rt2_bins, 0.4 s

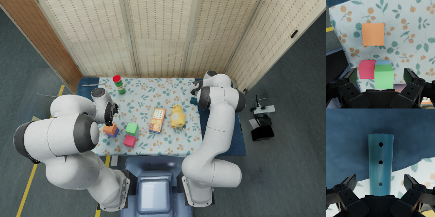R 630 -401 86, -1 0 -100, -94 33 1, 85. L 387 268 276, 0 0 -100, 95 -31 0, 85. Camera -92 -26 1340, 45 -3 -89, -4 -100 1

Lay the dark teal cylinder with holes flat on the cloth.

0 130 127 102 128 126 126 0 128 128 128 128 128 128 0
